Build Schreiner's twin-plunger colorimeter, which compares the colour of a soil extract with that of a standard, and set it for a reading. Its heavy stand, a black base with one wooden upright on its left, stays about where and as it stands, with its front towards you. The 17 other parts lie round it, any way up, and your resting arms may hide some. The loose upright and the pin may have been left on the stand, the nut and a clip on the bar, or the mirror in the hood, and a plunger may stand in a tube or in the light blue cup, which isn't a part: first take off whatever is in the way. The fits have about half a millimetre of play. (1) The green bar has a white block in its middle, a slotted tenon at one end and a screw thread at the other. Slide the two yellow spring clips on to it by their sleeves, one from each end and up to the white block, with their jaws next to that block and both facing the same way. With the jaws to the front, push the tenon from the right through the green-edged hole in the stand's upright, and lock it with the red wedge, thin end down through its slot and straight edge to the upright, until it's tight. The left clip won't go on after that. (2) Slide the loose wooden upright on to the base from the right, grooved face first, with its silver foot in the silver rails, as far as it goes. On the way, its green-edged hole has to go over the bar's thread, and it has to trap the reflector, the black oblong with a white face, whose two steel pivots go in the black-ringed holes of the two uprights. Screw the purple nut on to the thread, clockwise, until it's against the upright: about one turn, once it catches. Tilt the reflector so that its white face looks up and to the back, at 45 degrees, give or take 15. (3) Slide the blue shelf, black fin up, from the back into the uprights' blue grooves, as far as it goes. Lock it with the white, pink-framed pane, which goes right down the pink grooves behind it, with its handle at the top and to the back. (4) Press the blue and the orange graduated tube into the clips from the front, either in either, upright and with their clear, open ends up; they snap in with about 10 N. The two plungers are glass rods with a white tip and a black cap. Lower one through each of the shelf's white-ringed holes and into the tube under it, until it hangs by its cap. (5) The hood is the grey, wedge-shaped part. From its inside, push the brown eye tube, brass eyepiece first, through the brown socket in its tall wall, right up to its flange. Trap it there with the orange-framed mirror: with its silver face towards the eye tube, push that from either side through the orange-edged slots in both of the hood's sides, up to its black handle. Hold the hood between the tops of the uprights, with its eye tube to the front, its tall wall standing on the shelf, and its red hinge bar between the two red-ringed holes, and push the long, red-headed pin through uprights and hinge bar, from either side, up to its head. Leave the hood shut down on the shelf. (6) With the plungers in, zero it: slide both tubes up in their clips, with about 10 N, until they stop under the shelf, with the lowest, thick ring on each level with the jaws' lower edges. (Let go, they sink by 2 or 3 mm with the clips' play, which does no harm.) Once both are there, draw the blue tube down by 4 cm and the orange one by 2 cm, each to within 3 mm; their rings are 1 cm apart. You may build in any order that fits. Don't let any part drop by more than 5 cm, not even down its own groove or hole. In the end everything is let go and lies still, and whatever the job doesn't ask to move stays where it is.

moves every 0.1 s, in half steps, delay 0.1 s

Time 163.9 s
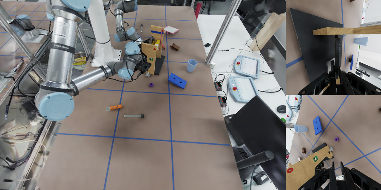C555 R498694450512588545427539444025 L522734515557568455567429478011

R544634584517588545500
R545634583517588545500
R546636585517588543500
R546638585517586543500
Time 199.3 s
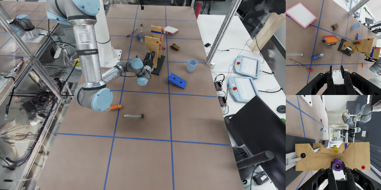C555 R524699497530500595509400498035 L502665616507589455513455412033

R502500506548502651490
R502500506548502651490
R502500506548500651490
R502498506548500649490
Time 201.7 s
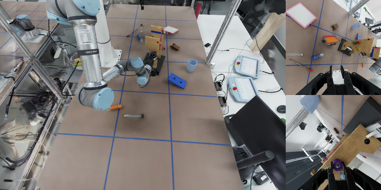C555 R525699499530500595425562524035 L502665616507589455513455412033

R500500500548500649490
R499500498548500651490
R499500498548500651490
R499502498548500651490
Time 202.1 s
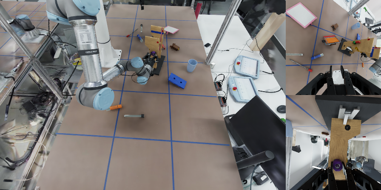C555 R525699499530500595405501530035 L502665616507589455513455412033

R500502500548500649490
R500502500548500649490
R501502502546500650490
R501502502546500650490
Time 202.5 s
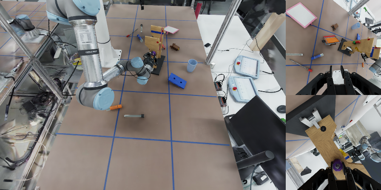C555 R525699500531500595424439524035 L502665616507589455513455412033

R500502504548500651490
R500500504548500651490
R500500500500500500490
R500500500500500500464
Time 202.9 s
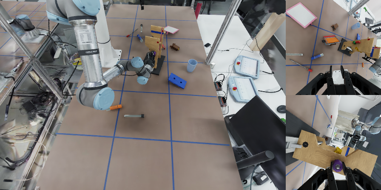C555 R525699500531500595475404509037 L502665616507589455513455412033

R499498498490500469463
R499498496488500464464
R499498496492500475490
R499498496495500487490
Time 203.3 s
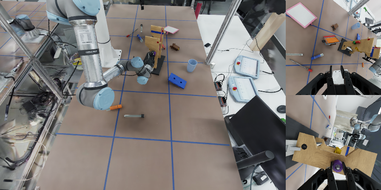C555 R525699500531500595472404509037 L502665616507589455513455412033

R499498496498500494490
R499498496
R500498496
hold
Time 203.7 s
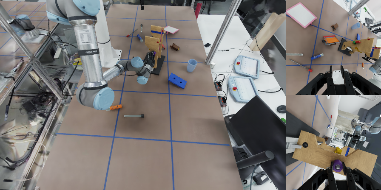C555 R525699500531501595469406511036 L502665616507589455513455412033

R500498496500500500523
R500498496500500500523
R500498496500500500523
R500498496500500500523
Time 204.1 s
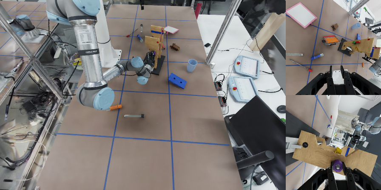C555 R525699500531501595469406511038 L502665616507589455513455412033

R501498497500500500518
hold
hold
hold
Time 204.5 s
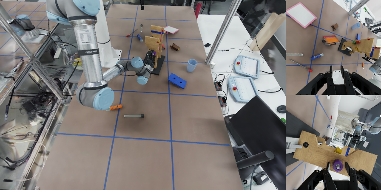C555 R525699499531501595469406511059 L502665616507589455513455412033

hold
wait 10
R494500485 L499514503502504499520
R488500470 L495528504502508499520
R482500449 L491556510508522499520
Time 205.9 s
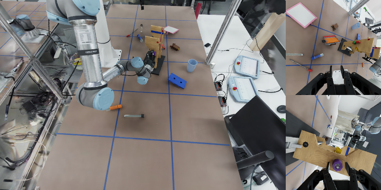C555 R525699499531501595469406511059 L502666616506589455512455412033

R477500436 L487580511513534499520
R476484445502498489500 L483602517523554499507
R477468462505494479500 L482616520530568499500
R470440479507490458500 L479620519535582501500
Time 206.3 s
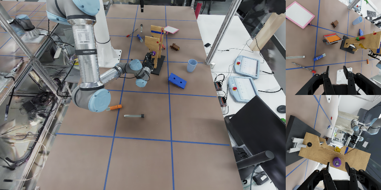C555 R522699493530500595468406510059 L501674617502592460500460408052

R465416492508486443500 L479620519539590500500
R454396497512482427500 L478618520541596501500
R444382498512478416500 L479614519541598501500
R430376497515478406500 L479614519543600500500
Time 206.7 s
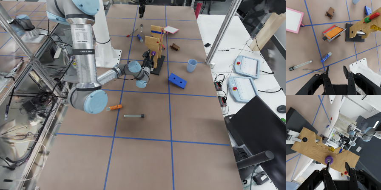C555 R518690491524491597448415505059 L499688619490597476467474409052

R421374495515476402500 L479614519543602500500
R408378489518476398500 L478620521543602500500
R400384485518476397500 L478624521543600500500
R391396478519476396500 L480630525539592502500
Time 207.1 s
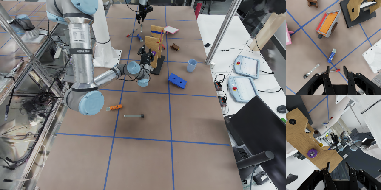C555 R509675491508478597419442494059 L497702622486599499432490427052

R383404475519474394500 L480634527537584501500
R375420467519474394500 L482628526529562502500
R370432463519472394500 L482622526520544501500
R366454454515468395500 L485602523511526500500
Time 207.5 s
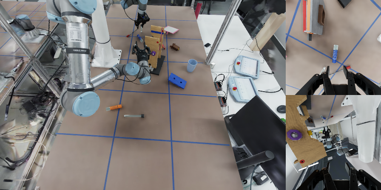C555 R495663488486472595403482481059 L495718625489598519411499454052

R362472449512466394500 L489584517506516500500
R365500439505462397500 L492558514503508501500
R366522432500460401500 L495536509
R377554421487458411500 L496520506
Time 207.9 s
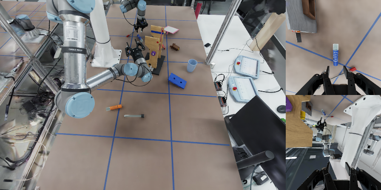C555 R479659482462479590409525467059 L493728627490597523408500461052

R389578413475456420500 L497510503
R406604403462456431500 L496506501
R419622397453458439500 L498504501
R437632387447460448500
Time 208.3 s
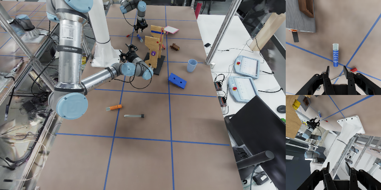C555 R465667473443503582430550449059 L493730628490597523408500462052

R448638379442460452500
R463636368439462455500
R473632360438462458500
R487624351438462458500
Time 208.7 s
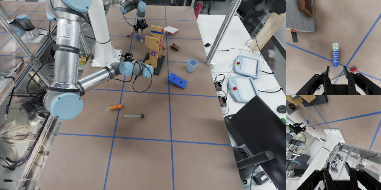C555 R458684459434534567451548427059 L493730628490597523408500462052

R496616342438464458500
R509598337440466457500
R521584333443468458500
R537552342446476455500
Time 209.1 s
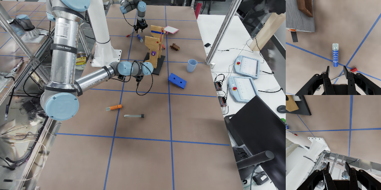C555 R456698441434560545471534411059 L493730628490597524408500462052

R549526352451482452500
R572494382459494445500
R592470410467502438500
R610440451479514431500
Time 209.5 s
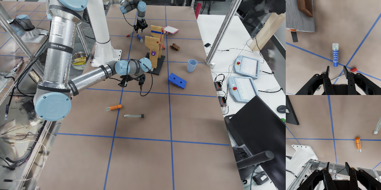C555 R462702423445579525484519403059 L493730628490597523408500462052

R623418484490522425500
R621392519503530426500
R614374544513534428500
R596362559522534436500
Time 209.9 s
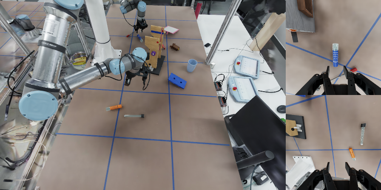C555 R475694420472593523483518403059 L493730628490597523408500462052

R577356566529532442500
R555364564530526452500
R539374560530522460500
R523398549525516471500
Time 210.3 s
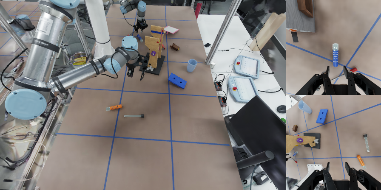C555 R486678427500594534477533409059 L493730628490597523408500462052

R515420537520512479500
R508446525515508488500
R503468514510506492500
R501482508505502496500
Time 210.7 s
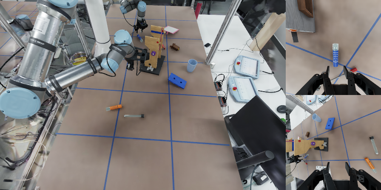C555 R488667432511590542476544413059 L493730628490597523408500462053

R501492502
R500496500
hold
hold
